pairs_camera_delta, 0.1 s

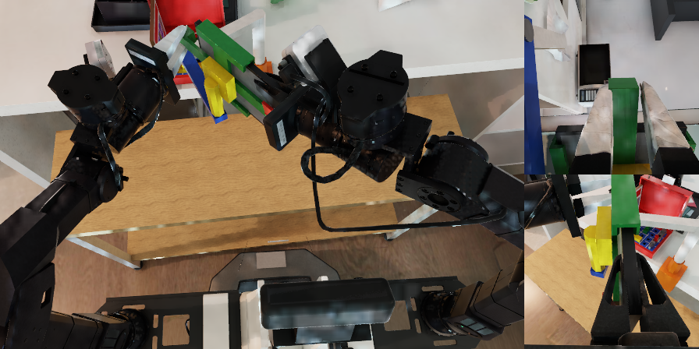R 2 -119 473, -68 -52 51, 70 -66 27, 9. L -120 -204 551, 48 -82 31, 0 -35 -94, 22. Camera 705, 0 -38 -93

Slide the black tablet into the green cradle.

R: position x=-9 y=-9 z=+4 rotation rx=+0.5 ry=-0.1 rz=-0.6 grip=-9 | L: position x=+0 y=+0 z=+0 grip=-22
